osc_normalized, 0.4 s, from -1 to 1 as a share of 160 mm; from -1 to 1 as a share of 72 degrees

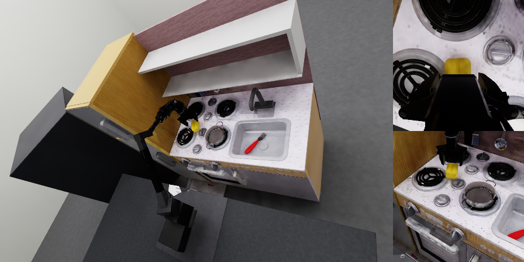R 426 149 59, 1 2 -100, 45 -90 -2, 55. Camera -1 -503 731, 38 61 -69, 30 -79 -54

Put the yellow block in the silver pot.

[-0.030, -0.010, -0.059, -0.012, 0.004, 0.005, -0.99]
